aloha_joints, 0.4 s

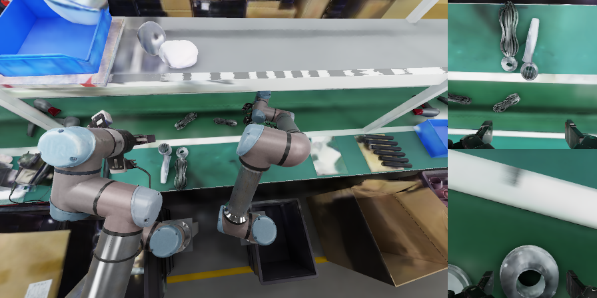R joints 70 -53 89 -126 -90 -34, 674 -311 18, 0 0 -100, -26 97 0, 88. L joints 72 -127 112 -103 -82 -16, 370 269 436, 50 -2 -87, -1 100 -3, 87. Camera 72 4 988, 39 -9 -92, -9 -99 6
[1.261, -2.221, 1.954, -1.802, -1.437, -0.281, 0.99, 1.225, -0.930, 1.562, -2.192, -1.571, -0.594, 1.00]

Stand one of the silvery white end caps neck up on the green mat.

[1.261, -2.221, 1.954, -1.802, -1.437, -0.281, 1.00, 1.225, -0.917, 1.568, -2.210, -1.571, -0.594, 1.00]
